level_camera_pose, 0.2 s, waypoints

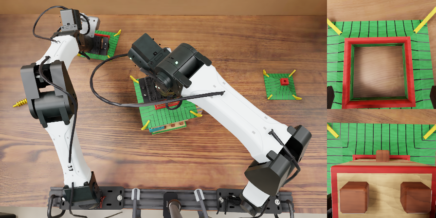R -1 605 293, -5 95 32, 97 -3 24, 79. L -277 795 588, 12 82 56, 98 -1 -20, 94. Camera 837, -1 93 36, 100 1 0
R500651323495595532597497524079 L431699397512582556598499480094

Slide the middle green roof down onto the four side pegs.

R502644316492594534597500524080 L431703401510582557598500482095
